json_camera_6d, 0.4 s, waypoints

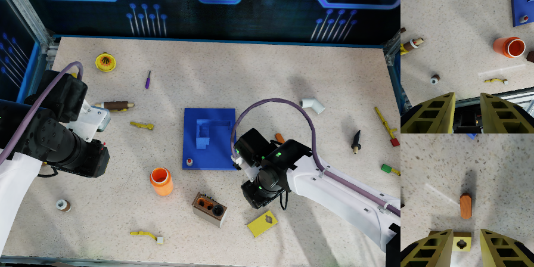R 150 153 780, -2 41 91, 81 -53 26, 28. L -220 58 623, 4 28 96, 97 22 -11, 26. Camera 826, 1 -43 -90
{"right": {"position": [0.150, 0.153, 0.780], "rotation": [-0.584, -0.743, 0.327, 0.812, -0.525, 0.255], "gripper": 0.028}, "left": {"position": [-0.220, 0.058, 0.623], "rotation": [0.242, -0.934, 0.263, 0.969, 0.221, -0.105], "gripper": 0.026}}

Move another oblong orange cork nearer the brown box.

{"right": {"position": [0.150, 0.150, 0.780], "rotation": [-0.581, -0.748, 0.322, 0.814, -0.522, 0.255], "gripper": 0.028}, "left": {"position": [-0.220, 0.058, 0.623], "rotation": [0.242, -0.934, 0.264, 0.969, 0.221, -0.105], "gripper": 0.025}}
